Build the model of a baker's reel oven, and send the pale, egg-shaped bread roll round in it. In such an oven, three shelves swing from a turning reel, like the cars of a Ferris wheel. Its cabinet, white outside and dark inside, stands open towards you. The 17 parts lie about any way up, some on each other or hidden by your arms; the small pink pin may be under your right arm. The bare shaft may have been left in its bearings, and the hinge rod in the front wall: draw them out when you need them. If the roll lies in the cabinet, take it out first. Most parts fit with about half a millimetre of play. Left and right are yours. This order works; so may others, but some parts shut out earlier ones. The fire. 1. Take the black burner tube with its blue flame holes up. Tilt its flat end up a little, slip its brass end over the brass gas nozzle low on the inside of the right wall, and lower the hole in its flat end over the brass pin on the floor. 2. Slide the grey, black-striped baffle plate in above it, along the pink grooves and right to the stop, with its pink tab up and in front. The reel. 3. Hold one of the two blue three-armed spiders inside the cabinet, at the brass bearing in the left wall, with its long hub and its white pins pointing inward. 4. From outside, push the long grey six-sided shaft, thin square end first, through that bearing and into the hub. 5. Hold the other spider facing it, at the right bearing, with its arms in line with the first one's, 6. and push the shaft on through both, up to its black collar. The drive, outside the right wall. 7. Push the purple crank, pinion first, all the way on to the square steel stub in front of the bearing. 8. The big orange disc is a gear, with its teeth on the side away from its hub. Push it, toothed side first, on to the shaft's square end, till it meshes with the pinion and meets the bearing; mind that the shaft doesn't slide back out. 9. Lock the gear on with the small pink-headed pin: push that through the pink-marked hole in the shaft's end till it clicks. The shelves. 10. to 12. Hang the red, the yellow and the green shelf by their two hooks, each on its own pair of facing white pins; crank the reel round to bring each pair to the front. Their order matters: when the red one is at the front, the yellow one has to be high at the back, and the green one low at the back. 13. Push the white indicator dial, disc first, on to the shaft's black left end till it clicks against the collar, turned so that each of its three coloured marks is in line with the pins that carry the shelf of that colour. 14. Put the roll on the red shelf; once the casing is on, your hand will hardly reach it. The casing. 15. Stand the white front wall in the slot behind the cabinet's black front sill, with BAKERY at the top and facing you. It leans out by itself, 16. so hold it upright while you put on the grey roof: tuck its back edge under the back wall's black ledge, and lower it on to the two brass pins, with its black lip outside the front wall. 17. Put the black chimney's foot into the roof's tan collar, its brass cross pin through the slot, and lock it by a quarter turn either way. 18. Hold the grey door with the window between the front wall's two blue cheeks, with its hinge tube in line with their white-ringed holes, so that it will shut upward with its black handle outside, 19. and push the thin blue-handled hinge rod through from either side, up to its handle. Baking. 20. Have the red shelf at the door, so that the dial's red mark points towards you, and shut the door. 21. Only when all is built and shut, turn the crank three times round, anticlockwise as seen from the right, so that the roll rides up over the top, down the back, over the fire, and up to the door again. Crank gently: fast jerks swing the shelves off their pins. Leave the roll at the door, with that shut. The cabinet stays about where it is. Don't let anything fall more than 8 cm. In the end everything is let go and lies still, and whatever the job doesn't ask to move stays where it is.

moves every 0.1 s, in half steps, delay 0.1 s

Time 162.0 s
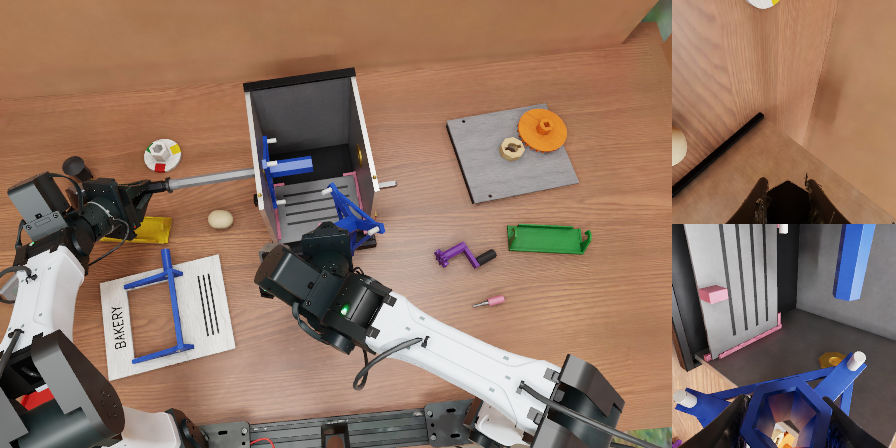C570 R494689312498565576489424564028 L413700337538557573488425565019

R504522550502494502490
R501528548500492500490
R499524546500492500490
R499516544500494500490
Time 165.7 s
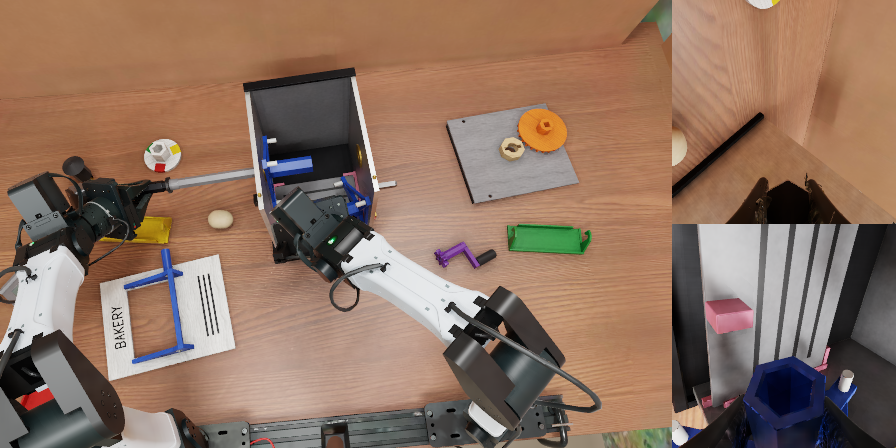C570 R495712327505582557474447580027 L413700337538557573488425565019

R500500500500500500490
R511504461486488495490
R499472492
R489460511508500507490
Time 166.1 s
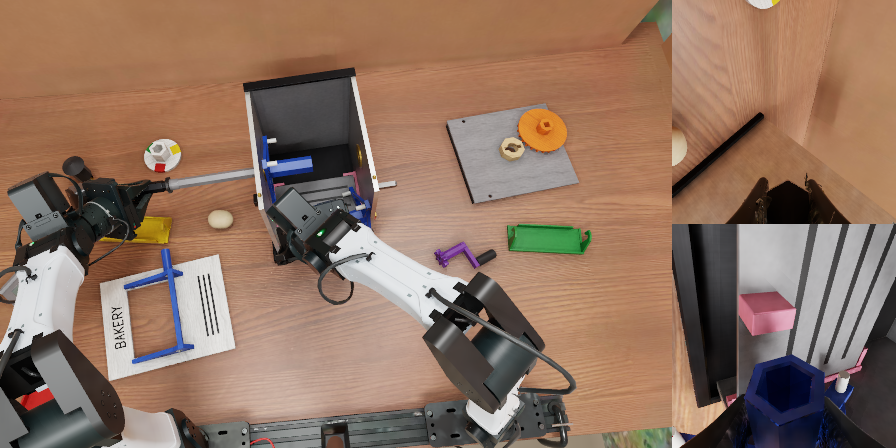C570 R497718325511585552472453584027 L413700337538557573488425565019

R489460511508500507490
R489460511508500507490
R489460511508500507490
R489460511508500505490
R489460511508500507490
R489462513510500507490
R491466511510500507490
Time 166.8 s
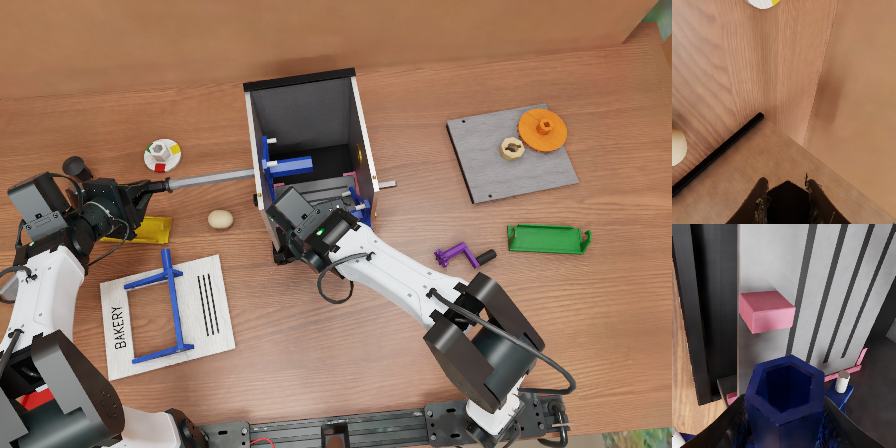C570 R497717325511585551472453584027 L413700337538557573488425565019

R491466511510500507490
R491466511510500507490
R491466511510500507490
R491466511508500505490
R493466510508500505490
R493468510508500505490
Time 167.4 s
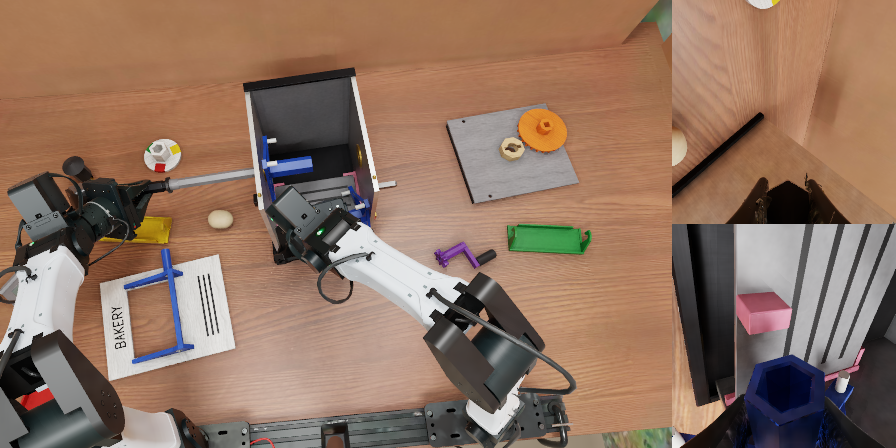C570 R497717326511585552472453584027 L413700337538557573488425565019

R495472508506500504490
R495472508506500504490
R495472508506500504490
R495472508506500504490
R495472508506500504490
R498474506506500502490
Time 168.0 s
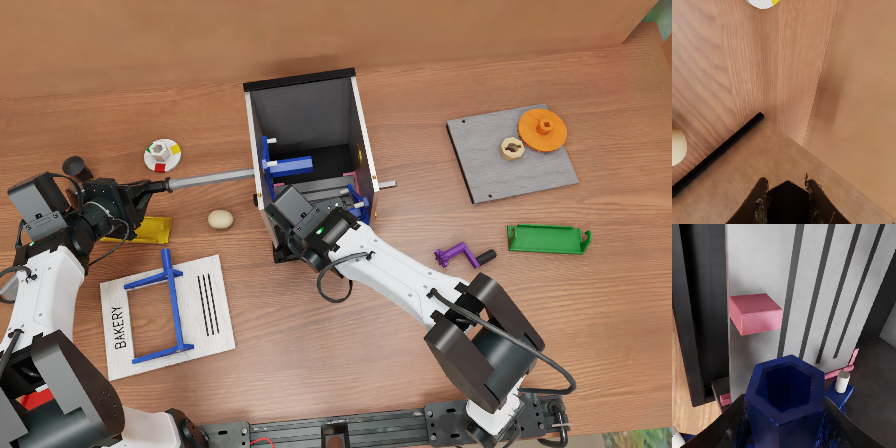C570 R496716326510585552473452583027 L413700337538557573488425565019

R500482504
R502490502
R502496500
hold
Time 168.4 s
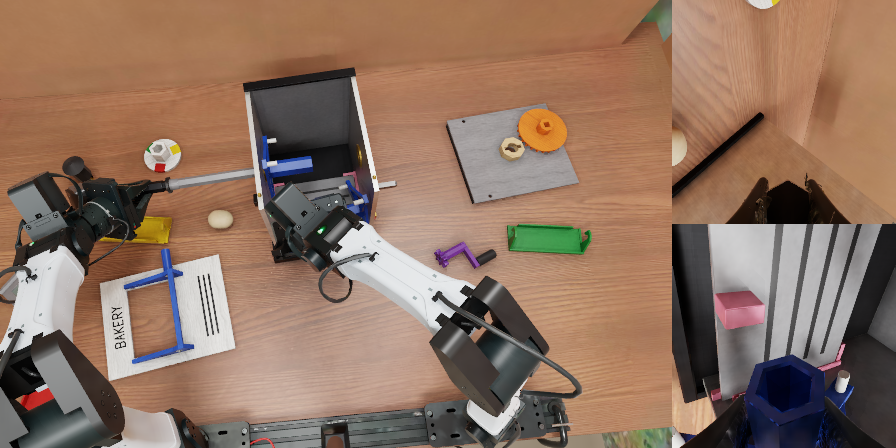C570 R496713327509584554473450582027 L413700337538557573488425565019

R502496498
R502496494
R503494488
R505492482
R510494475
R511500465
R512506449
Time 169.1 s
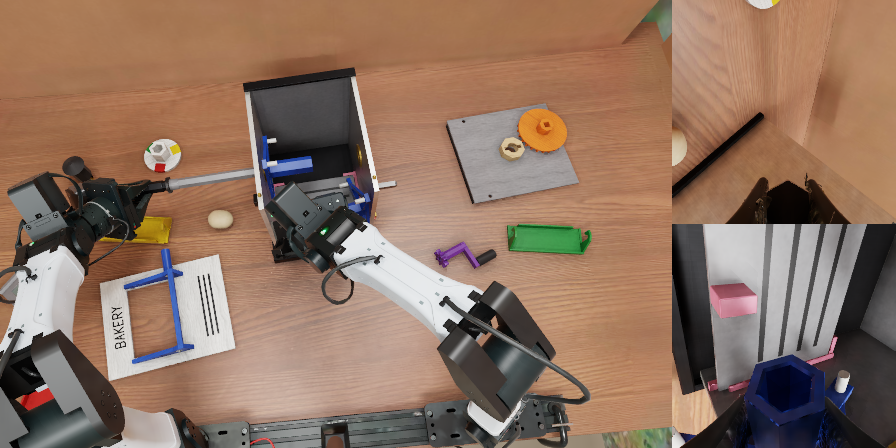C570 R496710326508583555474448581027 L413700337538557573488425565019

R514512439
R517510429
R518508423
R520506417
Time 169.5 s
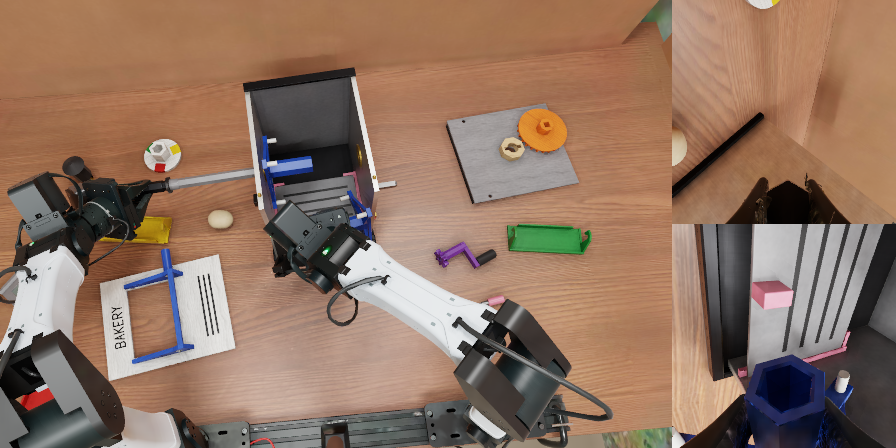C570 R497709318507583555473449581027 L413700337538557573488425565019

R520508417
R522508417
R522508417498506498490
R524510424496506498490
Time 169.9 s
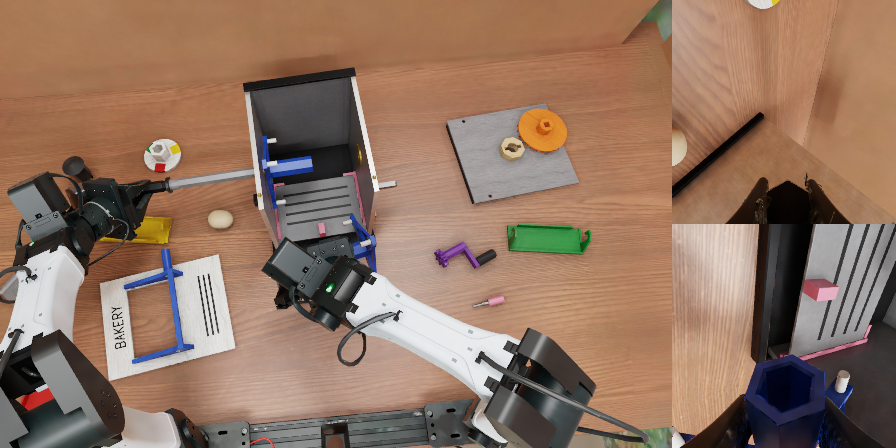C570 R498707305507583555472449581027 L413700337538557573488425565019

R525510432494508498490
R534516452486510499490
R536520471480512503490
R545526491468514506490
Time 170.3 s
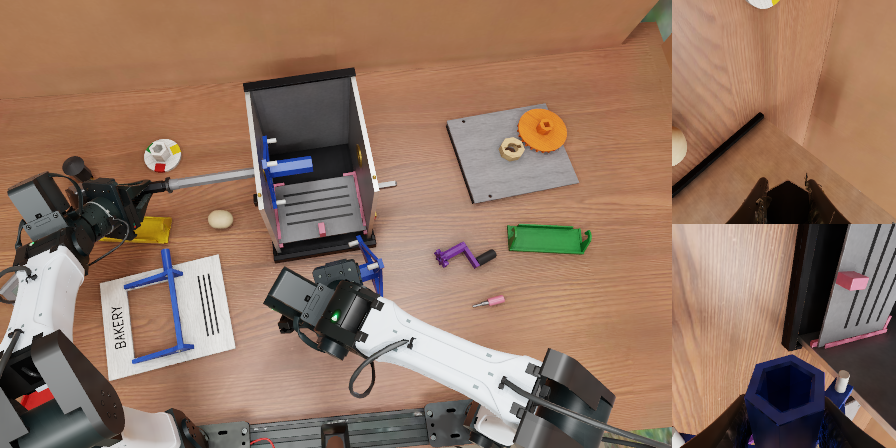C570 R501705296507585552474451583027 L413700337538557573488425565019

R550530504457514509490
R549526510451512514490
R537516509450506522490
R525502510454502531490
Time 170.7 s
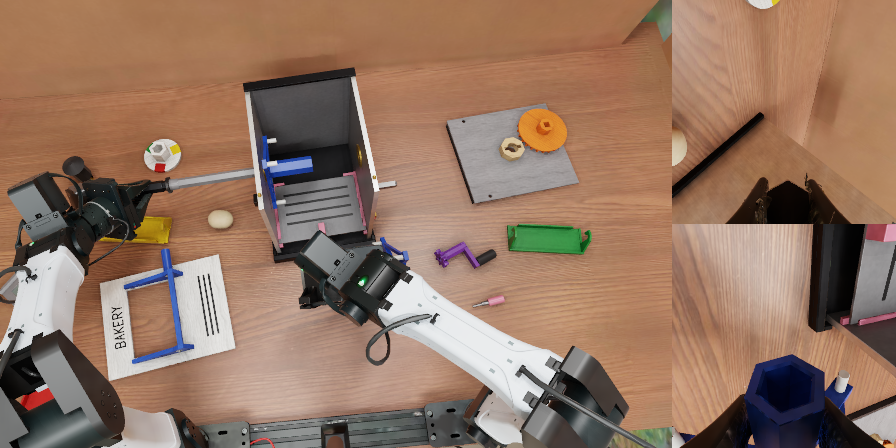C570 R511707299508593535488466593027 L413700337538557573488425565019

R517492509457500537490
R515486509461500543490
R513480509464500548490
R513472511470498552490
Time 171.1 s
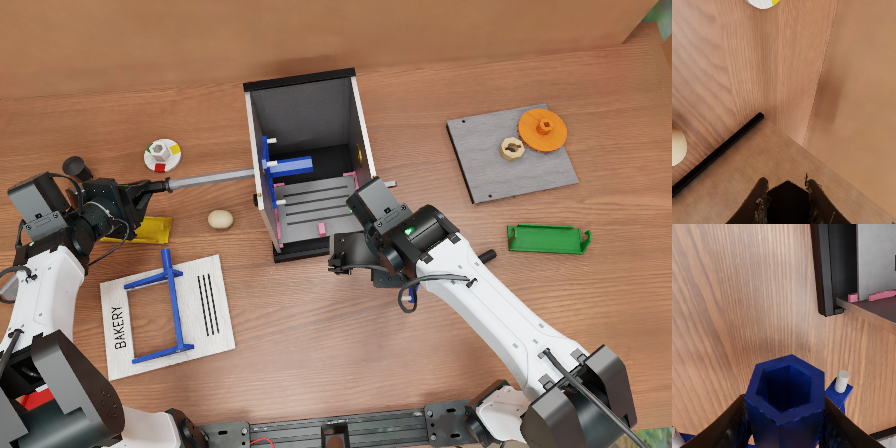C570 R519705305494598517501483599027 L413700337538557573488425565019

R511464513476498554490
R511456515484498557490
R509452517488498559490
R513444519496500560490
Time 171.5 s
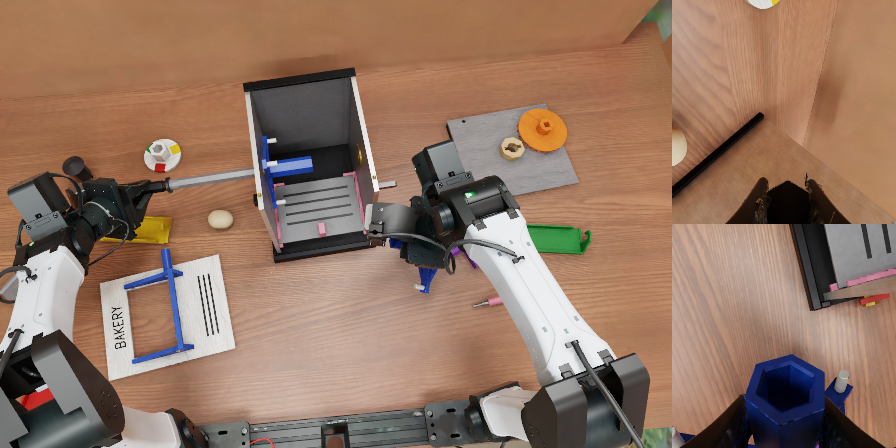C570 R526699309472596509511494599027 L413700337538557573488425565019

R515438521499500562490
R516434523506502561490
R518430527512502561490
R511440539514502555490
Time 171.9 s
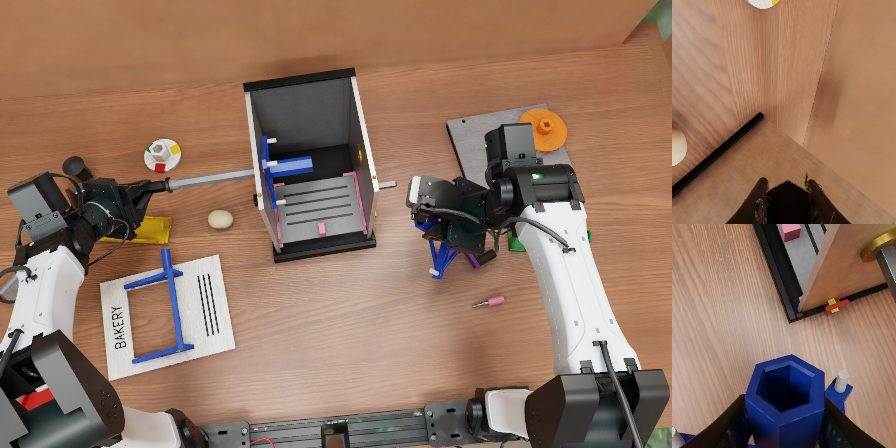C570 R534690314449585513520496598027 L413700337538557573488425565019

R506448551514502553490
R491472566511500547490
R484496579505500540490
R479506565500500532490
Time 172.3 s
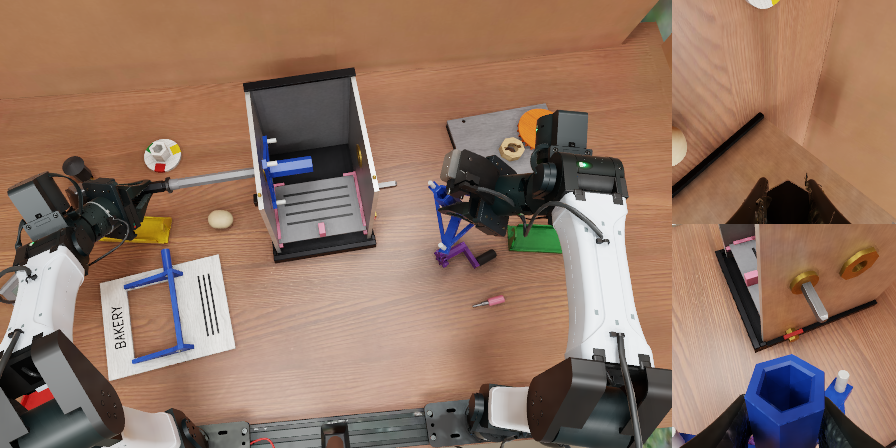C570 R538682324434572524525490596027 L413700337538557573488425565019

R479512563496500530490
R479516571496502530490
R479520573496504528490
R475530568492504529490
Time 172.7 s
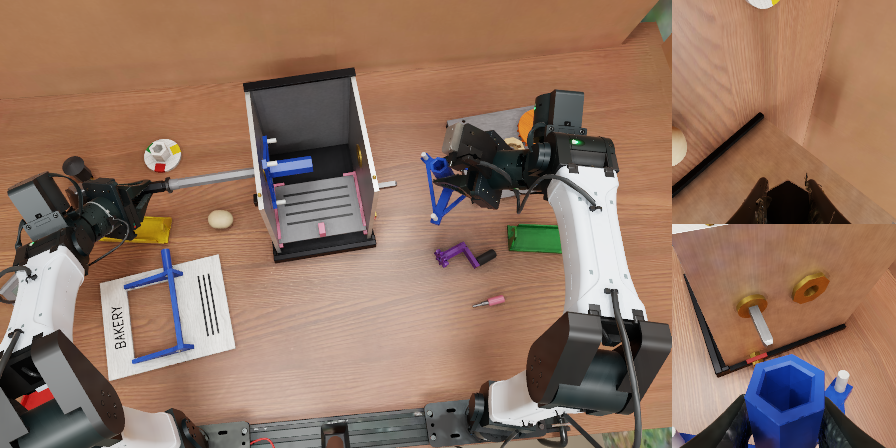C570 R537683336429564529527487596027 L413700337538557573488425565019

R473532570490502529490
R473532566490500529490
R469538564488500529490
R465540566490498529490
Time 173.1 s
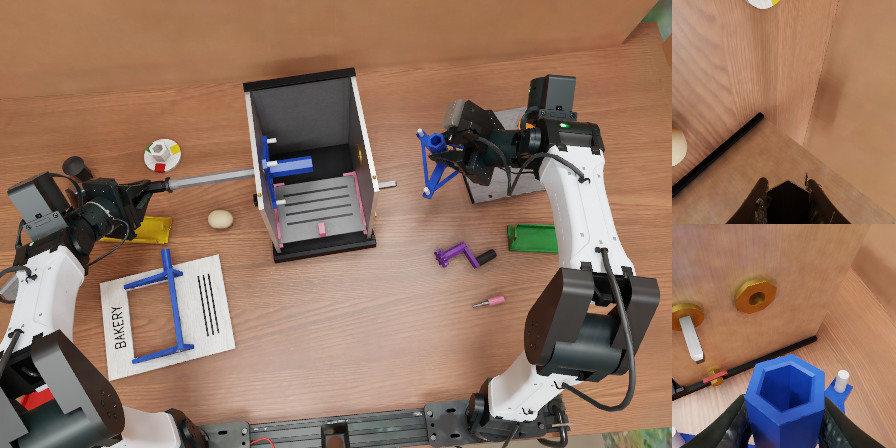C570 R537687349425557533531487594027 L413700337538557573488425565019

R464540560488496529490
R462550555488494529490
R462554557488494531490
R460554549488494529490
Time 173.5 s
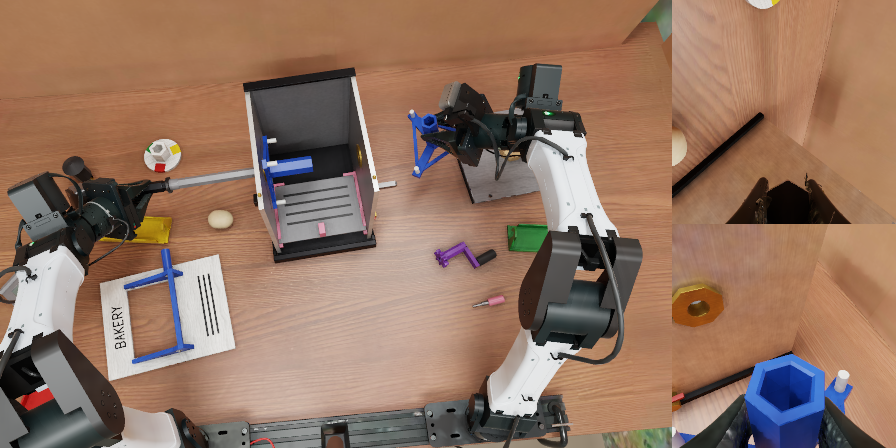C570 R535692361421550535533487593027 L413700337538557573488425565019

R459562545486492531490
R459566545486490531490
R459564539486490529490
R460572531484490529490
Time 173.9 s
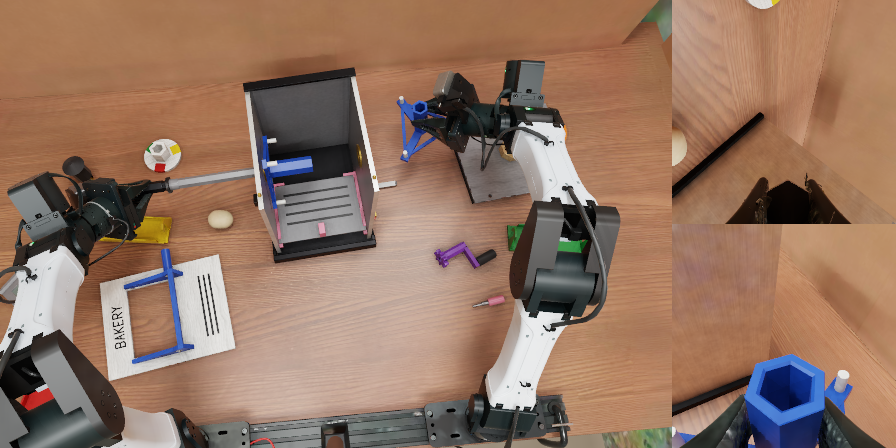C570 R532699372416541535534489593027 L413700337538557573488425565019

R462570523484490527490
R465564515484490525490
R470564504482490521490
R472558496485490517490
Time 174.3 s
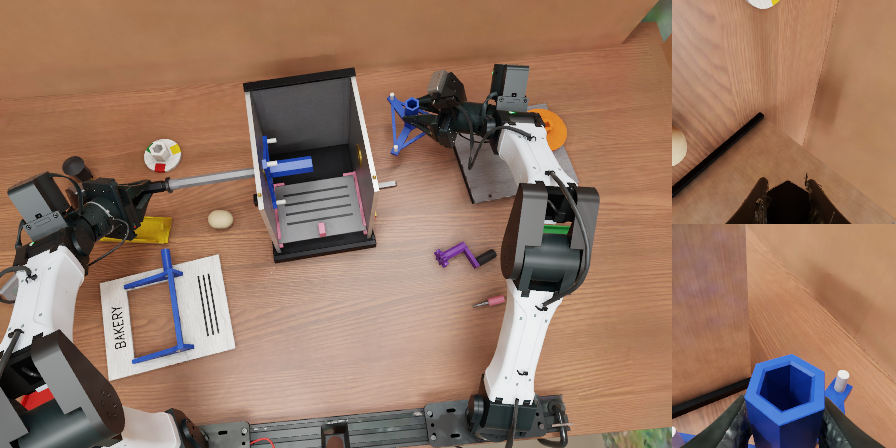C570 R529707378413534534534492594027 L413700337538557573488425565019

R474554494487490515490
R475548492487490513490
R477548488487490511490
R477546486489490509490
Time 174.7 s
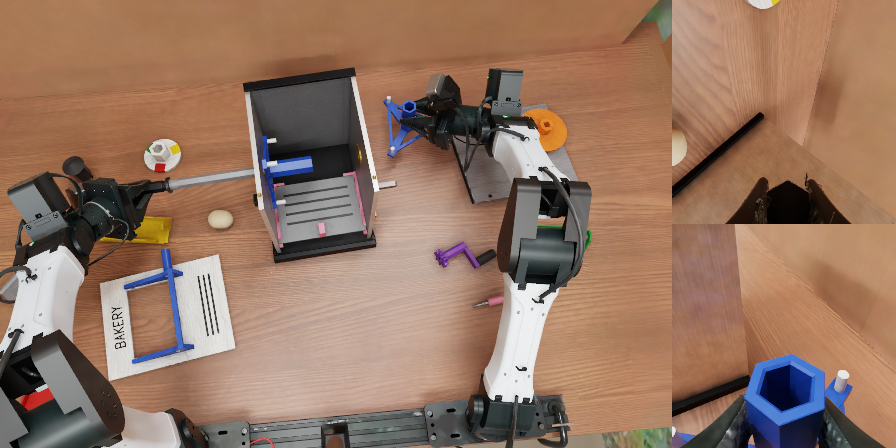C570 R528712380411532533533494594027 L413700337538557573488425565019

R479546486491490509490
R479546486491490509490
R479546486491490509490
R479546486491492509490
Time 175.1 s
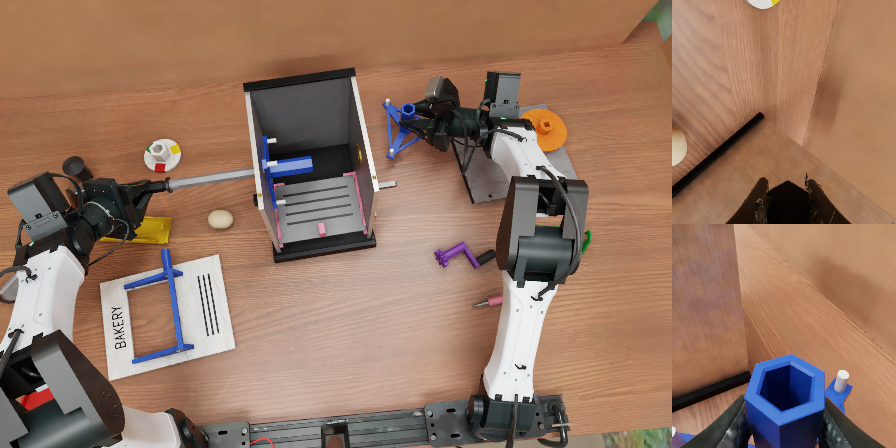C570 R528714380411532533533495594027 L413700337538557573488425565019

R479540486491492509490
R479538482487492509490
R480540478485492509490
R480540478487490509490
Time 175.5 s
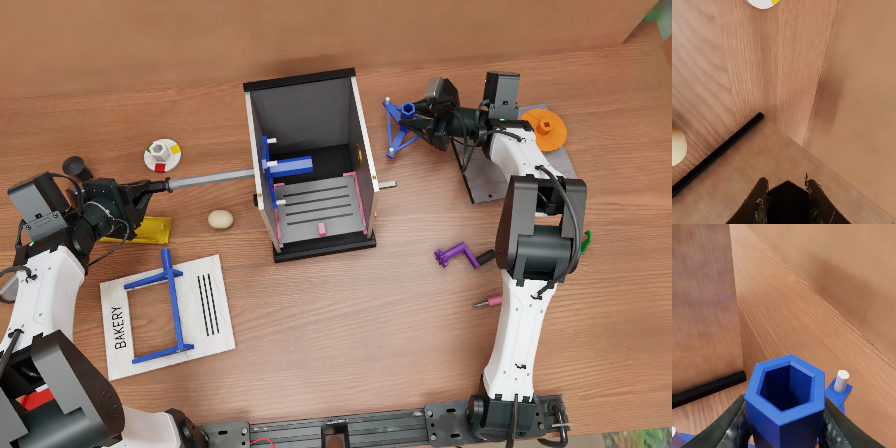C570 R528714381411531534533493594027 L413700337538557573488425565019

R480542478487490509490
R479540480487490509490
R479540480487492507490
R479540480487492507490
R479538480487492507490
R479538480487492507490
R479538480487492507490
R481538481487492507490
R481538481487492507490
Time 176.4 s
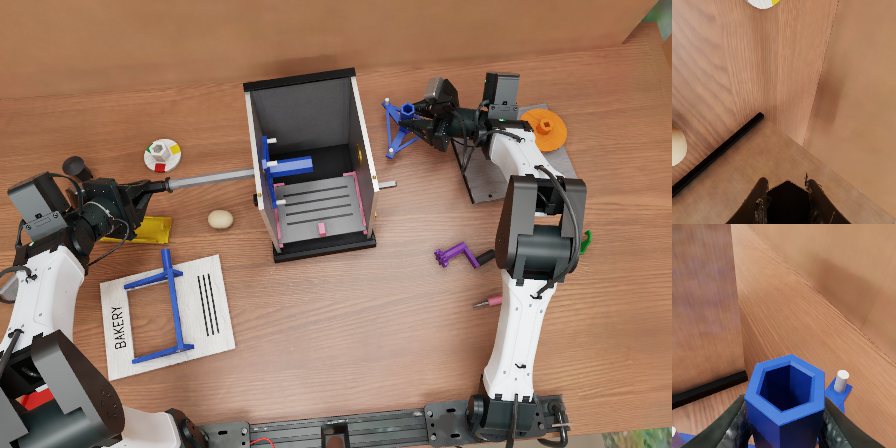C570 R528715381411531533533494594027 L413700337538557573488425565019

R483534483489492507490
R487528485489494507490
R487526485491494507490
R487526485492494505490
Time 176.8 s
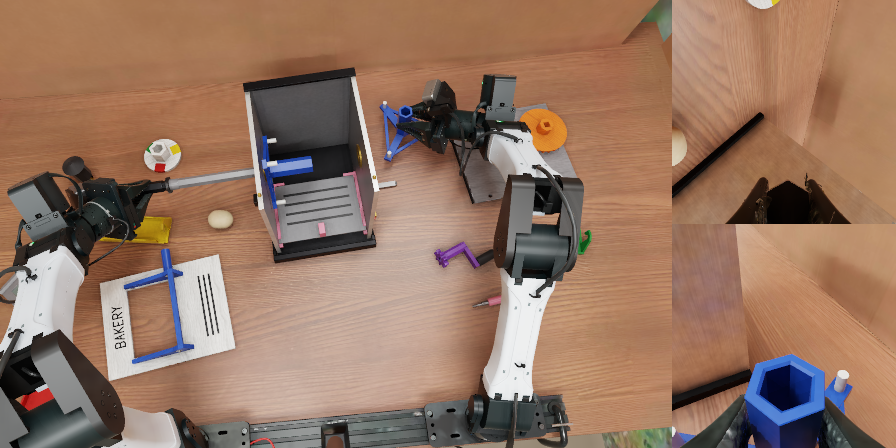C570 R527716380410531532532495595027 L413700337538557573488425565019

R487526485492494505490
R487526485492494505490
R487526485492494505490
R487526485490494505490
R487526485490494505490
R489526487492494505490
R489524489494494506490
R487524489494494506490
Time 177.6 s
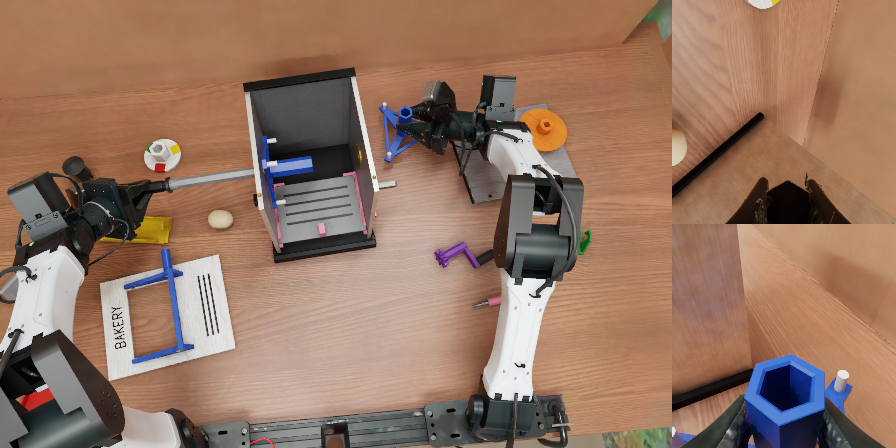C570 R527716380410531531532497595027 L413700337538557573488425565019

R489522489494494506490
R489522489494494506490
R489522489494494506490
R487524487494494506490
R487526487494494506490
R489526489494496506490
R491520491496496506490
R491518489494496506490
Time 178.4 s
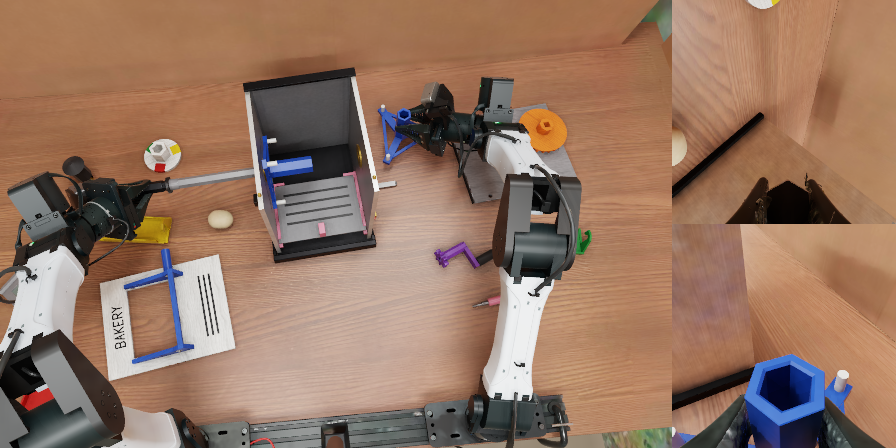C570 R526718379410531531531497595027 L413700337538557573488425565019

R493520487492496505490
R493520489492498503490
R493520489494498504490
R493520489494498504490
R493520489492498503490
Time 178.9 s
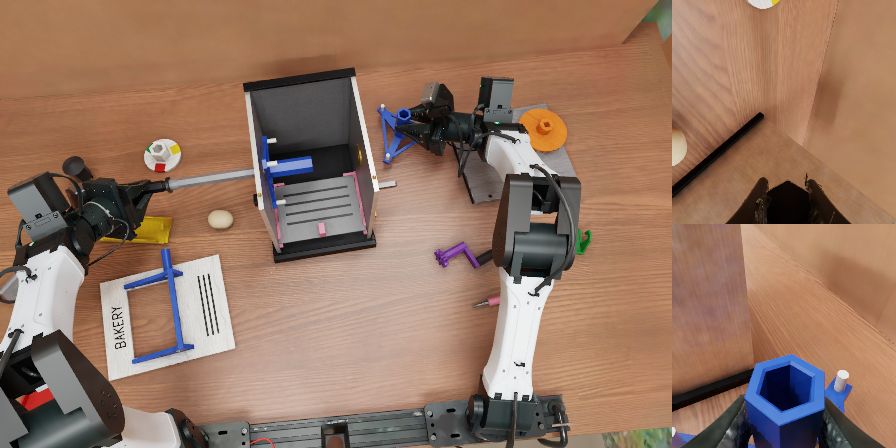C570 R526718380410530530531497595027 L413700337538557573488425565019

R493522487492498503490
R493522487492498503490
R493522487492498503490
R493522487492498503490
R493522487492496503490
R493522487492496503490
R493520487494498504490
R495516492496498504490
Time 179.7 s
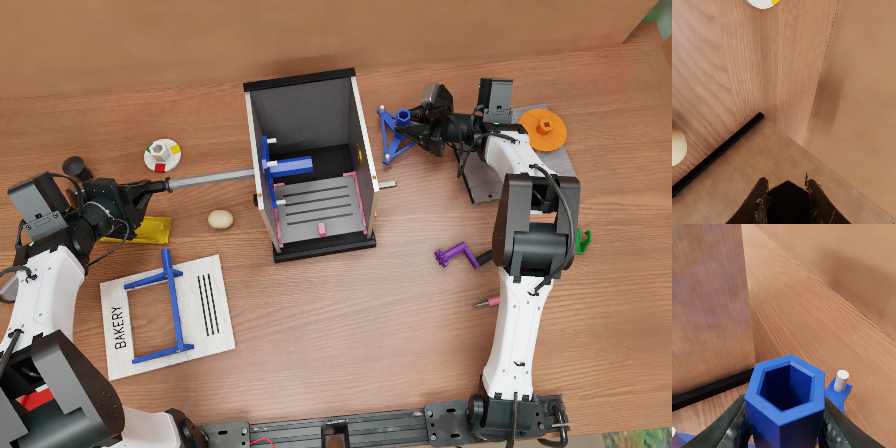C570 R526718379409530530531498595027 L413700337538557573488425565019

R495514490494498504490
R495514488494498504490
R495514488494498502490
R495516488494498502490
R495514490494498502490
R495514490494498502490
R495514490494498502490
R495514490494498502490
R495514490494498502490
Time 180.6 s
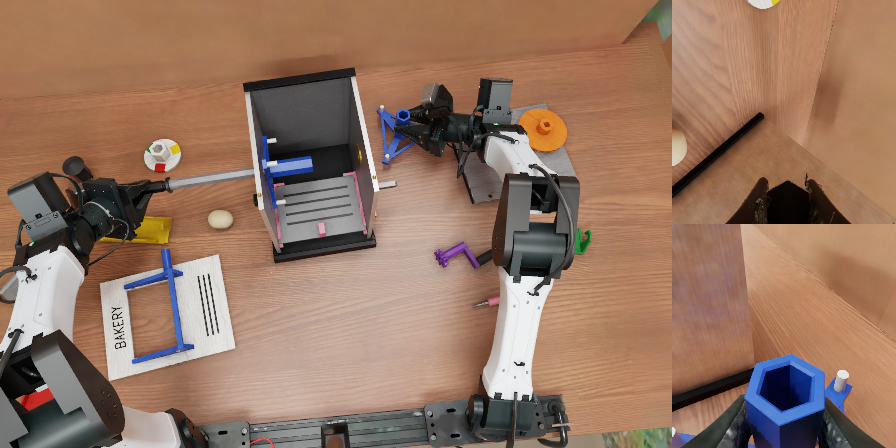C570 R526718379409530530531498595027 L413700337538557573488425565019

R495512490
R497512492
R497512492
R497512492
R497516490494498504490
R495520486494496504490
R495522486492496503490
R495524484492496503490
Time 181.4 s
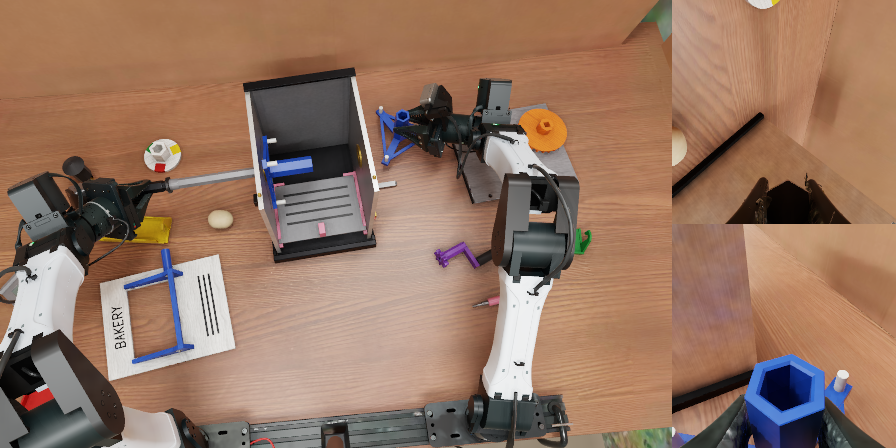C570 R526719379409530529530499595027 L413700337538557573488425565019

R495520488494498504490
R497516488
R497514490
R497512490
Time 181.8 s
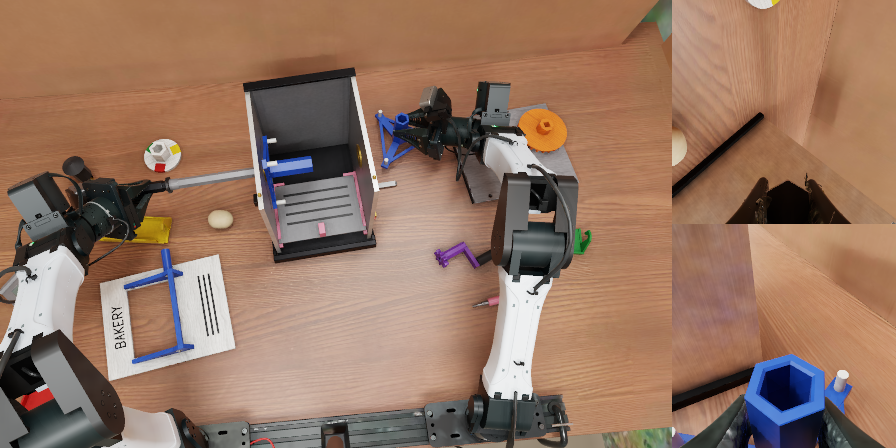C570 R526720378409530529530501595027 L413700337538557573488425565019

R498504496498498502490
R498498500500500500490
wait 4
R498504498
R498508496500500502490
R498516494
R499524490494498502490
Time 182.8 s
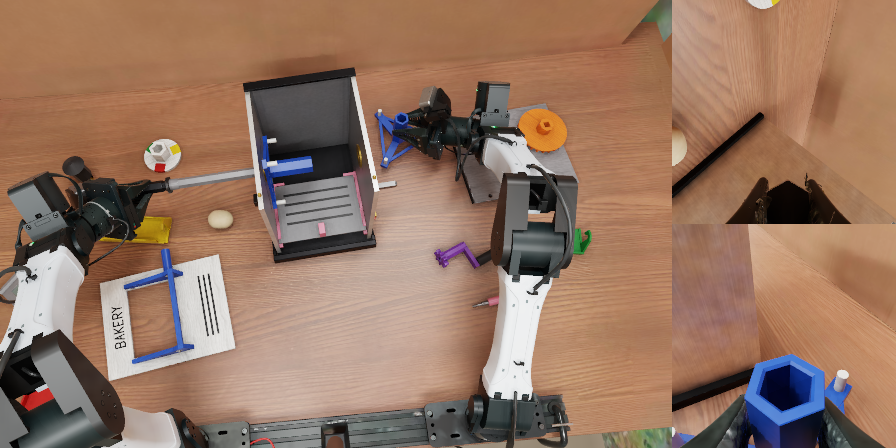C570 R525720378409529529530499595027 L413700337538557573488425565019

R499530490492498501490
R501534490494498502490
R501534492
R501532492
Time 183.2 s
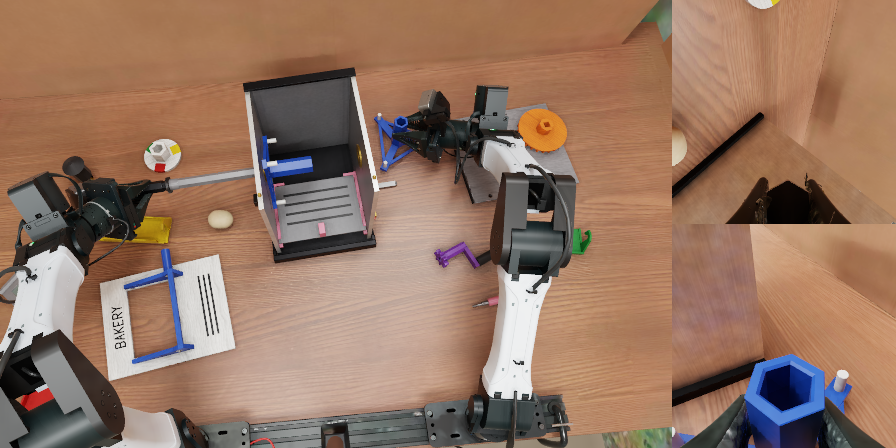C570 R525723378409530528530502595027 L413700337538557573488425565019

R500524494
R501524492
R501526492500500502490
R501524492
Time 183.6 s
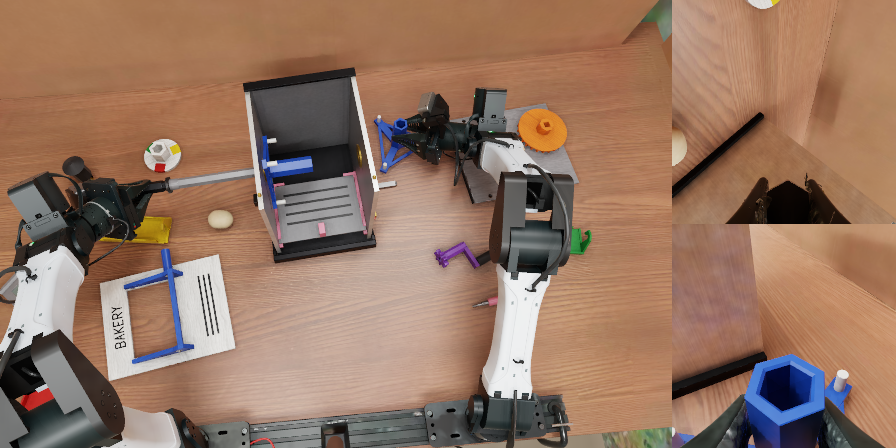C570 R525725378409529529530501595027 L413700337538557573488425565019

R501526488
R501524490494500502490
R501522490494500502490
R500514496496500502490
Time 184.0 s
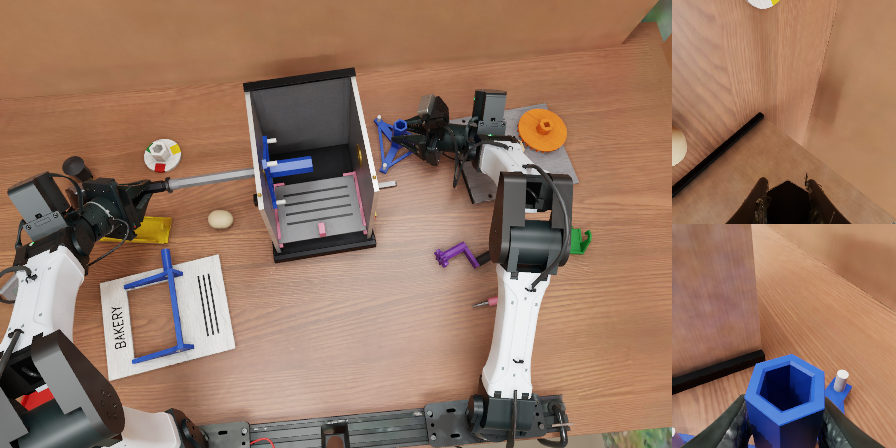C570 R525725378409529529530499595027 L413700337538557573488425565019

R502510498498500500490
R502508498
R502510498
R502508500
R502508498
R502508500
R502508498
R502508500
R502508500
R502508500
R502508500
R502508498
R502508500
R502506500
R502504500
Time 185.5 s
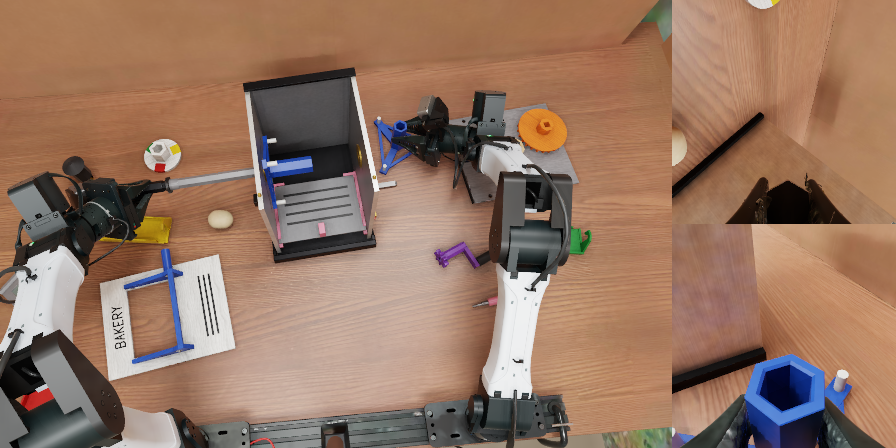C570 R525726378409529529530500595027 L413700337538557573488425565019

hold
hold
hold
hold
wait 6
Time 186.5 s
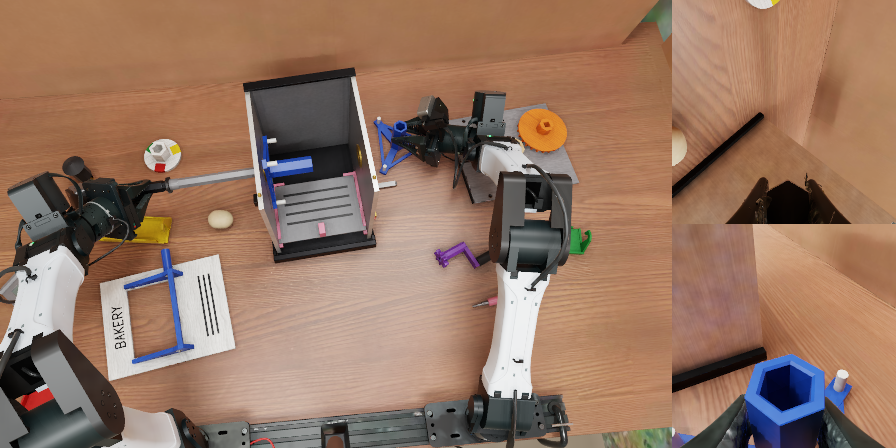C570 R525726378409529529530500595027 L413700337538557573488425565019

hold
R502502500500502500521
R502502500500502500521
R502504500498502500517
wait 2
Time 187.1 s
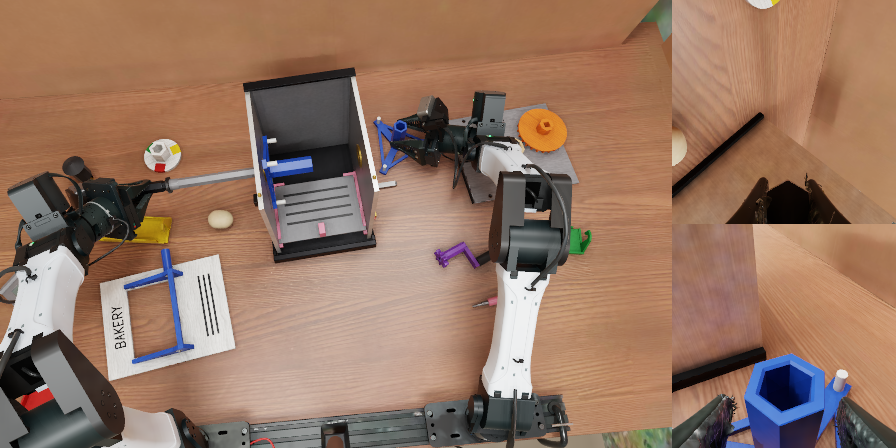C570 R525726378409529529530500595046 L413700337538557573488425565019

hold
hold
hold
hold
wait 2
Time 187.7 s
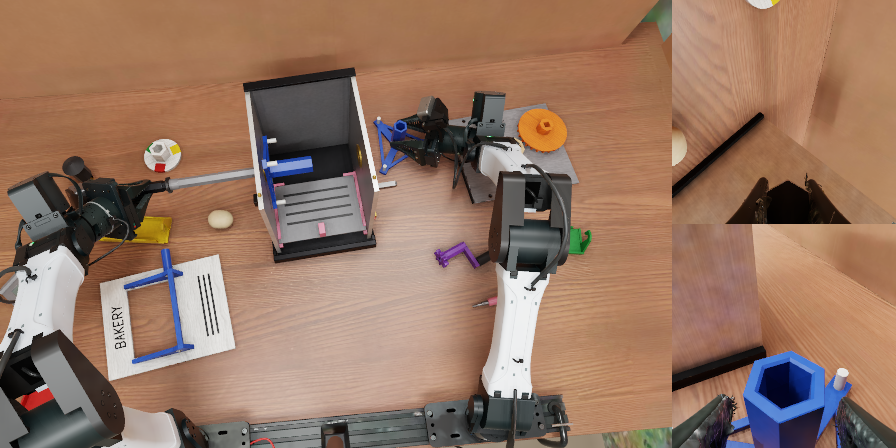C570 R525727378409529529530500595046 L413700337538557573488425565019

R500500500500506500500
R500500500500512500500
R500500498496518502500
R498490500494526502500
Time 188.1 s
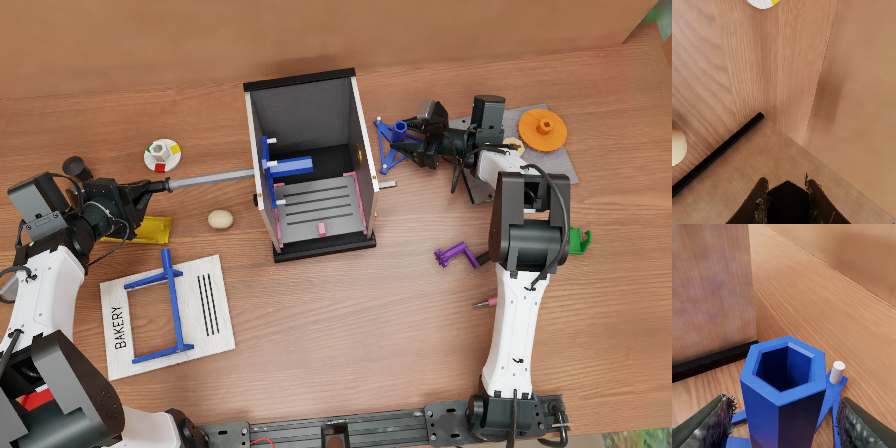C570 R526729378410528533534497594046 L413700337538557573488425565019

R498480502492530501500
R496480504490536503500
R494480506490538503500
R493482508490538503500
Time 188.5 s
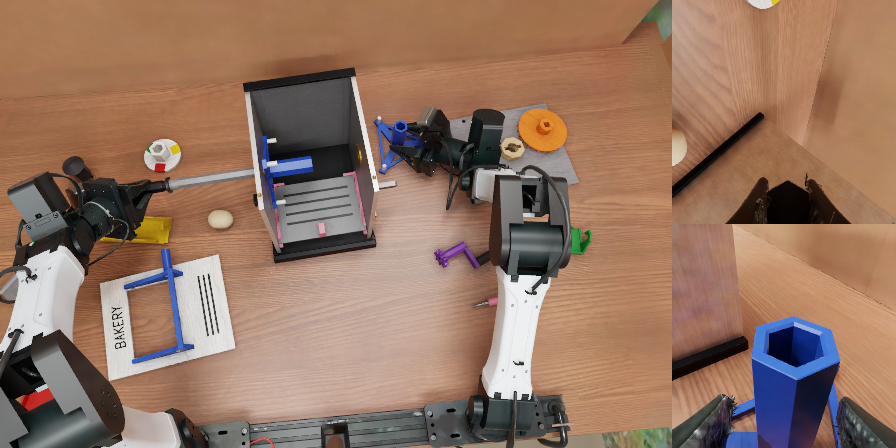C570 R526730377415526546547496588046 L413700337538557573488425565019

R495482508492540503500
R497482510494540504500
R499484510494540504500
R501484512494540504500
